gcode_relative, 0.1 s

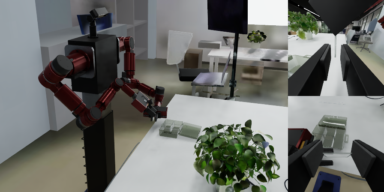R 420 -69 142, 74 16 -65, 21 -98 0, 47. L 415 -47 94, 21 -98 0, -98 -21 1, 16. Camera 946 -1676 866, -32 88 -34, 94 34 0

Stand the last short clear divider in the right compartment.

T1 G91 G1 X0.0 Y0.0 Z0.0 A0.0 B0.0 C0.0 S43.3
T2 G91 G1 X-1.8 Y8.7 Z-0.6 A0.0 B0.0 C0.0 S15.7
